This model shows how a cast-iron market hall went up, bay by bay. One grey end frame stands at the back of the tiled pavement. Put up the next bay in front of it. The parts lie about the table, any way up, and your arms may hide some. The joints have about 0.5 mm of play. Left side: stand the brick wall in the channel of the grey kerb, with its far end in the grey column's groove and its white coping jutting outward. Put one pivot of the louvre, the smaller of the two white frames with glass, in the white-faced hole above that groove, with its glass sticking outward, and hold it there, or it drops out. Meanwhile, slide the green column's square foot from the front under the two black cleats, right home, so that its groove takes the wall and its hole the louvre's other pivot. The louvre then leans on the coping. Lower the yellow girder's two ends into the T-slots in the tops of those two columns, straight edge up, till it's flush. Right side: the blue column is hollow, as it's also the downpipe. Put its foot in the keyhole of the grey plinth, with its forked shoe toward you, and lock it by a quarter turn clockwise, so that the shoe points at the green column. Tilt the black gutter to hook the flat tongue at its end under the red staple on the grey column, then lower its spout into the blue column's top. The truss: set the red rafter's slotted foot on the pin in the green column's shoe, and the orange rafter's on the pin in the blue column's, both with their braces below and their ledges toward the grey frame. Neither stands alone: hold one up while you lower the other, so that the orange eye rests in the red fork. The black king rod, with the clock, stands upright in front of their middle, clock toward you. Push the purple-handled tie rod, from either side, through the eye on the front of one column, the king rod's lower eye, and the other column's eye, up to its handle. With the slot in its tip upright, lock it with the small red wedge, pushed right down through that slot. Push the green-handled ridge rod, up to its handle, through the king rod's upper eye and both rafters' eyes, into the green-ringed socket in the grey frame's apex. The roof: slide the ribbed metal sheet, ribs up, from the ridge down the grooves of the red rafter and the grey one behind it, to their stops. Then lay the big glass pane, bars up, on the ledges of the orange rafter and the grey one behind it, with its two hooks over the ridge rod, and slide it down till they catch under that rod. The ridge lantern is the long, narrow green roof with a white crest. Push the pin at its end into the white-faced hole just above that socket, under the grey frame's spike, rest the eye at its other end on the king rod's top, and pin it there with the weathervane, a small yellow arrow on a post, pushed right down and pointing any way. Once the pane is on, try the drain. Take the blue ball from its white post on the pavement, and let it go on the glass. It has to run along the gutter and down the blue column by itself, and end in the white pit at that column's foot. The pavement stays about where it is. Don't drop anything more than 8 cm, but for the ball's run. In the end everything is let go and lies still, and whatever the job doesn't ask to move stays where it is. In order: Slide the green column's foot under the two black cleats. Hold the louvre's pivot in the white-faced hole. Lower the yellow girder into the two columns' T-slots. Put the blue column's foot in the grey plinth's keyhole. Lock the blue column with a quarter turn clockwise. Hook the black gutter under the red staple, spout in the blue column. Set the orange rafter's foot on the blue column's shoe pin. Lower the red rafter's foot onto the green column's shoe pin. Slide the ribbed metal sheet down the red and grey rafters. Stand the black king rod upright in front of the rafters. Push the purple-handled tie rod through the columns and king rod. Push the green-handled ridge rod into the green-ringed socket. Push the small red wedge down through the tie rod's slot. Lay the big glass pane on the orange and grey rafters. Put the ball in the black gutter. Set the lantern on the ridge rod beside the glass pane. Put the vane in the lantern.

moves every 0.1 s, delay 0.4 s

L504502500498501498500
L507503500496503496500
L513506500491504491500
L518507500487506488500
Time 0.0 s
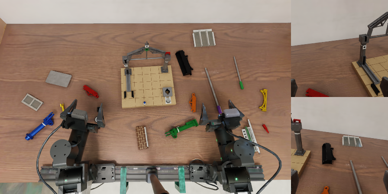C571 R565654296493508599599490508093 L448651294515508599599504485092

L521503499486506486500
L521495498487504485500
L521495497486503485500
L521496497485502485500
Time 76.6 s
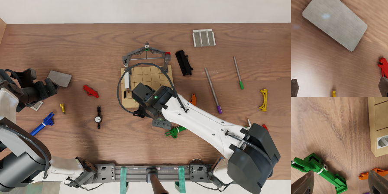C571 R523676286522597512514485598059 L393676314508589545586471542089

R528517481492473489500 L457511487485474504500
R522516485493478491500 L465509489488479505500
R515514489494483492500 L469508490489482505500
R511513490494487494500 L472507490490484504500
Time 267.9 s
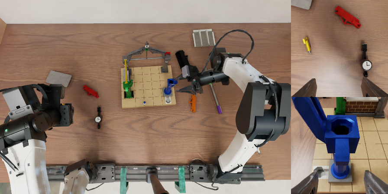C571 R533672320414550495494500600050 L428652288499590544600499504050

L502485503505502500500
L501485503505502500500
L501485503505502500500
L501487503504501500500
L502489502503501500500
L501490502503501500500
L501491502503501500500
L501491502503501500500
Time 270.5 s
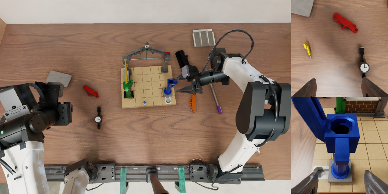C571 R533672320414550495494500600050 L428648289500588548600499502050

R490504497496500500500
R491503499
R490504499
R493503498497501501500
R495503498497502501500
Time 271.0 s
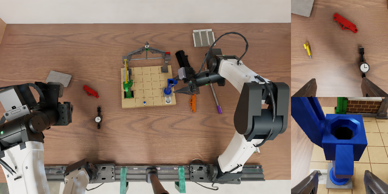C571 R529674320414551494492498600050 L428648289500588548600499502050

R494503499497502501500
R492502498497501501500
R492501498497501501500
R493501499497501501500
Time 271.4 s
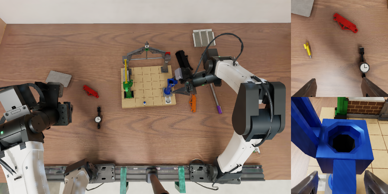C571 R527676320414551494492497600050 L428648289500588548600499502050

R496500499497501501500
R498500499497501501500
hold
hold
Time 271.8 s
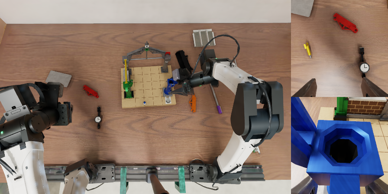C571 R524677320414551494492497600050 L428648289500588548600499502050

hold
hold
hold
hold
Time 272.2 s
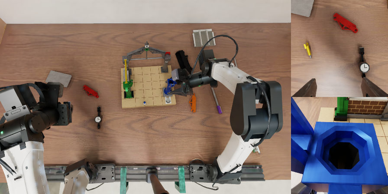C571 R524677319414550494492499600050 L428648289500588548600499502050

hold
hold
R501500500500500499460
R500500500500500499460
R500500500500500499472
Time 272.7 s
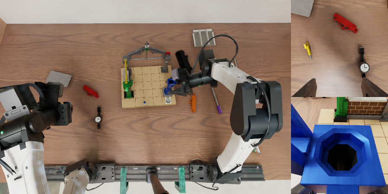C571 R524677319413550494492500600050 L428648289500588548600499502050

R501500500500500499482
R501500500500500499482
R501500500500500499482
hold
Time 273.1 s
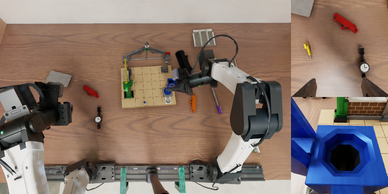C571 R524677319413550493493500600019 L428648289500588548600499502050

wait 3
R500500501501504500490
R500500502501509500490
R500500501499513500490
R500500502498515500490
R500500502497516499490
R500500502497517499490
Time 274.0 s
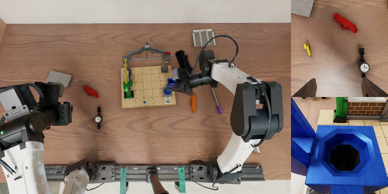C571 R524677319413549497496499600019 L428648289500588548600499502050

R500501502497517498490
R500501502497517498490
R501501502497518498490
R501501502497518498490
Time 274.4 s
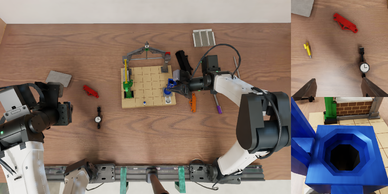C571 R524677319413547511512499599019 L428648289500588548600499502050

R501501502496519498490
R501501502496519498490
R501501502496520498490
R502501502496520498490
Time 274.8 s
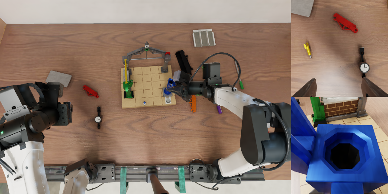C571 R524677320415546526529499596019 L428648289500588548600499502050

R502501502497520499490
R502501502497520500490
R502501502497519500490
R502501502497518500490
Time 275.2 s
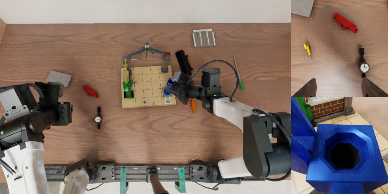C571 R524677320422548540545499589019 L428648289500588548600499502050

R502500501497513500490
R502501501498509500490
R502501501498505500490
R502501500499504499490
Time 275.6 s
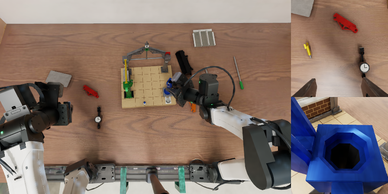C571 R524677320430548553560499580019 L428648289500588548600499502050

R501500500499503499490
R501500500499503499490
R501500500499507500490
R501500501499511500490
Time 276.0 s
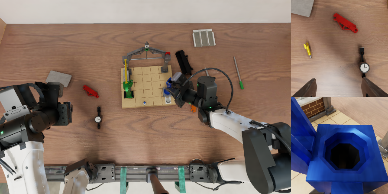C571 R524677321432548555563500578019 L428648289500588548600499502050

R502501501499515501490
R502501501499517501490
R502501501499518501490
R502501501498519501490
R503501501498519501490
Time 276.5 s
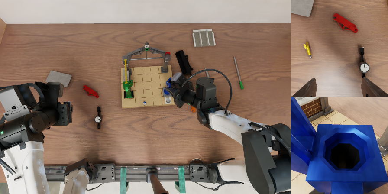C571 R524677321436548560568500573019 L428648289500588548600499502050

R503501501499519501490
R503501501499520501490
R504501501499520501490
R504501501499520502490
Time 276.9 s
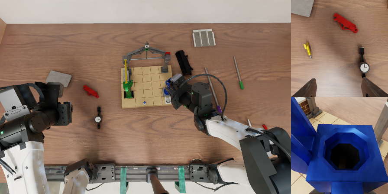C571 R524677321447548570579499561019 L428648289500588548600499502050

R504501501499519502490
R504501501499519502490
R504501501499519502490
R504501501499519502490
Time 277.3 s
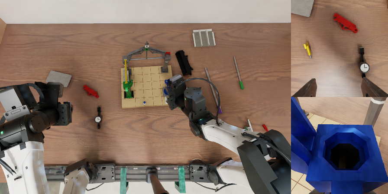C571 R524677321461548578589499546019 L428648289500588548600499502050

R504501501499519501490
R504500501499519501490
R504500501499519501490
R504500501500518502490
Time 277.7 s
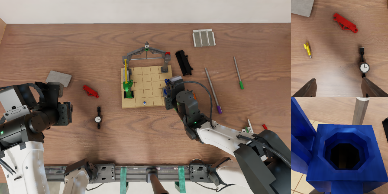C571 R524677321474548584596499529019 L428648289500588548600499502050

R504500500500517502490
R503500500500513501490
R503500500500508501490
R502500500500505501490
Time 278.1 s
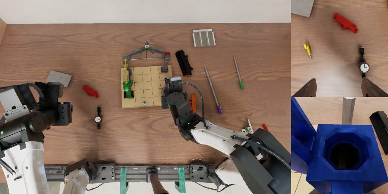C571 R525677321489548587599500513019 L428648289500588548600499502050

R501501500500504501490
R501501500500504501490
R501501500500504501490
R501501500500504501532
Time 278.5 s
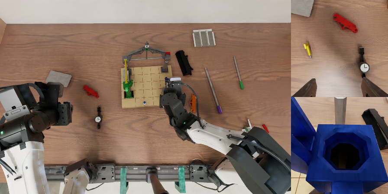C571 R525677322495548587600500506019 L428648289500588548600499502050

R501501500500504501532
R502499501500503500523
R502494502502503500500
R502493503502503500500
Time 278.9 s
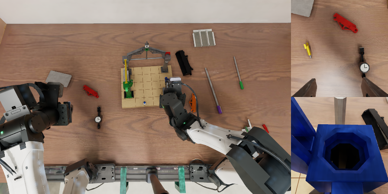C571 R525677321495549587600500505027 L428648289500588548600499502050

R502492503503503500500
R502492503503503500500
R502492503503503500500
R502492504503503500500
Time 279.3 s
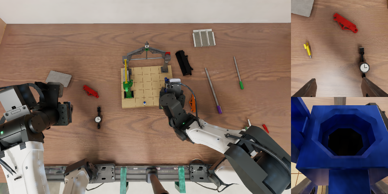C571 R525679321496551586600501505050 L428648289500588548600499502050

R502492504503503500500
R502492504503502500500
R502492504503502500500
R502492504503503500500
R502492504503503500500
R502492504503502500500
R502492504503502500500
R502492503503502500500
R502492503503502500500
R502492504503502500500
R502490500503502500500
R502487496503502500500
R502483488503501500500
R503477482504501500500
R505475476504501500500
R507475473504502500500
R514479472504504502520
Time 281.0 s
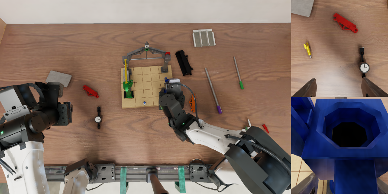C571 R524679319495552585600500506050 L428648289500588548600499502050

R521482471504505504520
R533491477503506506510
R539497483502506507500
R539502489501505506500
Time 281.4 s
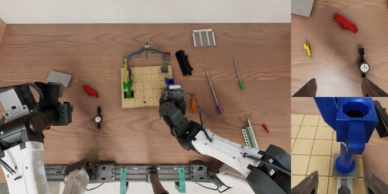C571 R524674309491552585599500510060 L428648289500588548600499502050

R535503496497501503500
R530501502494497500500
R523491513491491495500
R517483521489485491500
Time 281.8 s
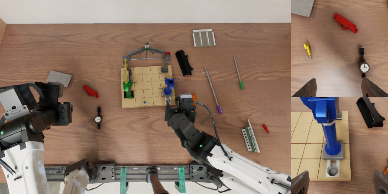C571 R534673301491551585600506506070 L428648289500588548600499502050

R514464529492479493500
R514451533495475496500
R515451531496474497500
R512452531498473499500
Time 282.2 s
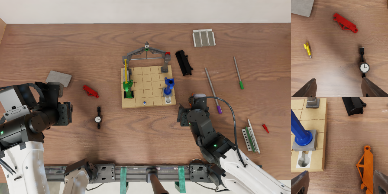C571 R547676302494564576600503505070 L428648289500588548600499502050

R501467537498477499500
R492481542497481498500
R490491535497487498500
R493499534496492497500
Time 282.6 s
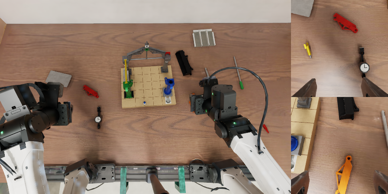C571 R556666311484575564598503520070 L428648289500588548600499502050

R494502536496494496500
R494506539496495496500
R495511538497497496500
R494512538499497496500
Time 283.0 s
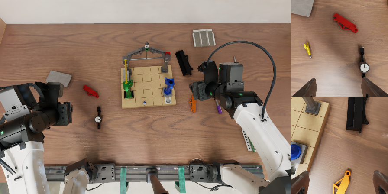C571 R553666321476581554594506534070 L428648289500588548600499502050

R494512536500498496500
R500510539506502499500
R505506540512505501500
R508503536512506502500
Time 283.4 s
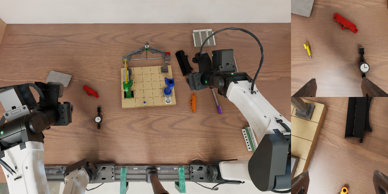C571 R551674332476586544593508535070 L428648289500588548600499502050

R508502520506505501500
R509506514505506502500
R511504516507506503500
R513507514507507504500
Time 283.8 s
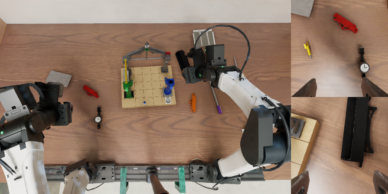C571 R549679343475582552593506535070 L428648289500588548600499502050

R512510509504506503500
R510509507503505503500
R509505507503505503500
R510504507503505503500
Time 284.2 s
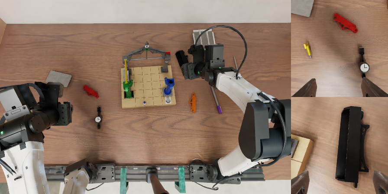C571 R550680349475577559595507532070 L428648289500588548600499502050

R510505507504505503500
R511506507504505503500
R510506504502504502500
R509504502501503501500
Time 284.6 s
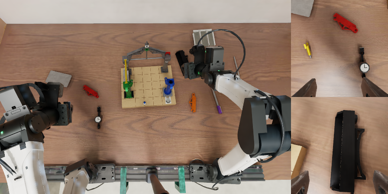C571 R551682351474573563595509529070 L428648289500588548600499502050

R508501502
R508500502
R508500501
R508500501
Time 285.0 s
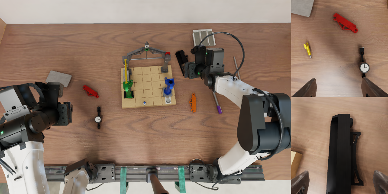C571 R552684352474571566596510527070 L428648289500588548600499502050

R506500501
R504500501
R504499501
R504500501
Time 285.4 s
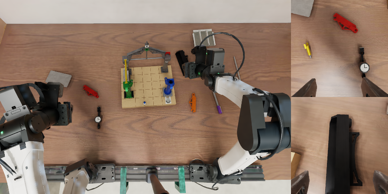C571 R552684353475570566596510526070 L428648289500588548600499502050

R504500501
R504500501
R504500501
R504500501
R504500501
R504500501
R502500500
hold
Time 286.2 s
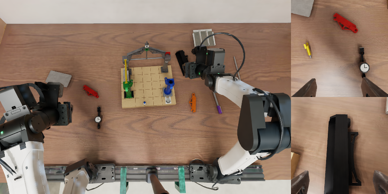C571 R553683353475570567596510526070 L428648289500588548600499502050

hold
hold
hold
R498503504
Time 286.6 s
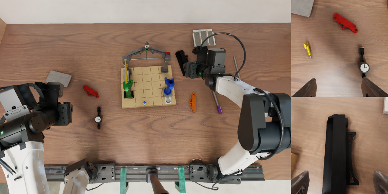C571 R553684353475570567596510525070 L428648289500588548600499502050

R496506507499499499500
R493512512
R492510518500499498500
R492503523502500498500
R493495521504500498500
R491493520505499498500
R491493518504499498500
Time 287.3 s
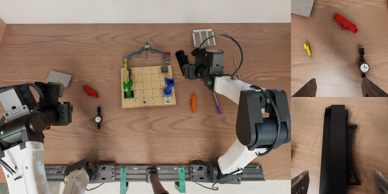C571 R553690353475573563596511525070 L428648289500588548600499502050

R491495518504499498500
R491495517503499498500
R491495517503499498500
R492492515504499498500
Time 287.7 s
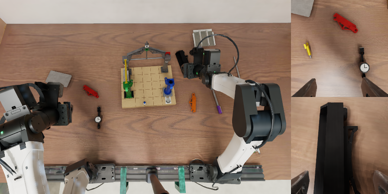C571 R553693356475573563596511525070 L428648289500588548600499502050

R492493513503499498500
R492495513503500498500
R492495513503500498500
R492495510503499498500
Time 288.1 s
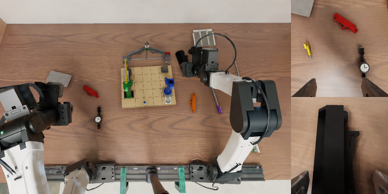C571 R552694359476573564596510525070 L428648289500588548600499502050

R493495509
R493495508
R493495508
R493495508
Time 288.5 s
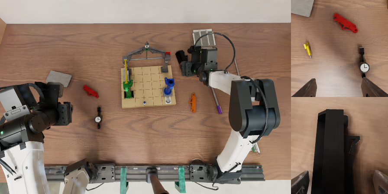C571 R552694360476573564596509525070 L428648289500588548600499502050

R493495508
R493495508
R494495506
R497495504
R499496503
R500496503
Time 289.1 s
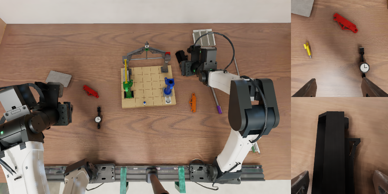C571 R551694361476572565596509525070 L428648289500588548600499502050

R500496503
R500495503
R500495503
R500496503
R500497502
R500497501
R500498501
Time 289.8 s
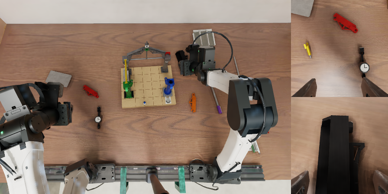C571 R550694362476572565596508526070 L428648289500588548600499502050

R500498501
R500498501
R500498501
R500498501
R500498501
R500498501
R500498501
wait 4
R500499500500500500460
R500499499500500500460
R500499499500500500460
R499500499499500500470
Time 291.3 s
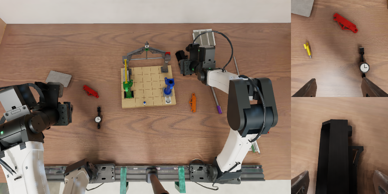C571 R550693362476572566596508526070 L428648289500588548600499502050

R499500499499500500471
R499499499500500501471
hold
hold
